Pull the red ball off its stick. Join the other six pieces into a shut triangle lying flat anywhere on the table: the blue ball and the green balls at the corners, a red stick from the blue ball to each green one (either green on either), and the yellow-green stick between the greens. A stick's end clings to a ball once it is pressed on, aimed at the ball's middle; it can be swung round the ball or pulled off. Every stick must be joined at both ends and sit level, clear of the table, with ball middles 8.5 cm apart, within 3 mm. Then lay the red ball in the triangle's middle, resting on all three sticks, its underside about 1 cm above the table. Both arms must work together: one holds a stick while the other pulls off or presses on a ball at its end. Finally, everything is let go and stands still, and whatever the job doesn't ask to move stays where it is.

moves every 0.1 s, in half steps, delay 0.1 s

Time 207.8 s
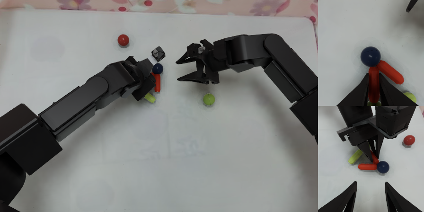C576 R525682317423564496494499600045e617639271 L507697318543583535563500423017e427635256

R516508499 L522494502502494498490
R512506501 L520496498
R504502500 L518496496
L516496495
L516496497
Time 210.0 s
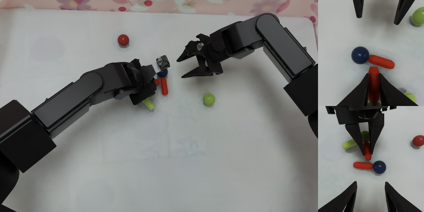C576 R527684320431570481470497595045e608630281 L510693313553581523540500408016e425631257

R476504526503466486500e408410566 L467506507500520504490
R474504526505466484500e394398563 L465508507499516506490
R481512528510464481500 L465508509499514506490
R484516523506466482500 L469508507499512506490
R488522519506470480500 L471508509499508506490
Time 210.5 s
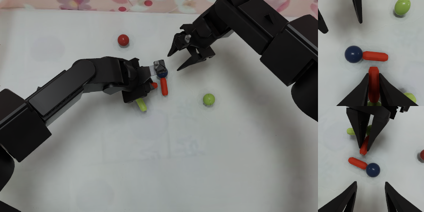C576 R523686325444574463443497582045e587612293 L508693311557581512521499402016e425627260

R492518519508478483500 L477506508500506504490
R494508522507482487500 L481506508
R496502520507488491500 L483504511e500500500
R494498518507492491500 L485504509
R491492511504496496500 L487506509
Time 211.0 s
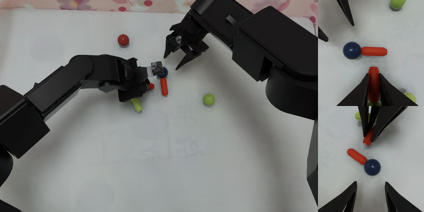C576 R522690326456579457430501572045e568608295 L506694310557582509516500401016e425625261

R493492511507498495500 L487506509
R489488509 L490504505
R487486507 L494502501
R487486507
R488490505
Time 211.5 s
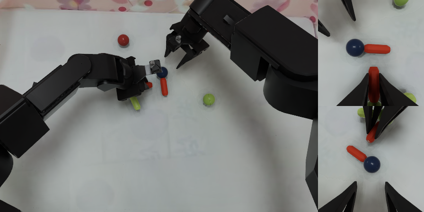C576 R522690328458580458430501571045e567607294 L505694311556582509517500401016e425625261

R492496501
hold
hold
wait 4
R493512487
R488522477
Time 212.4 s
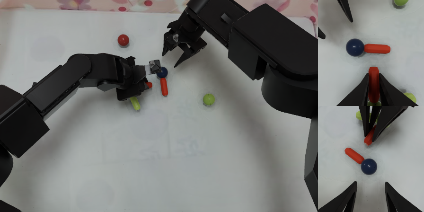C576 R521690328459582459430500571045e566607294 L505694311556582509517500401016e425625261

R483522468495498506500
R487526467493498505500
R494532471494500503500
R492526475493500505500
R494518481
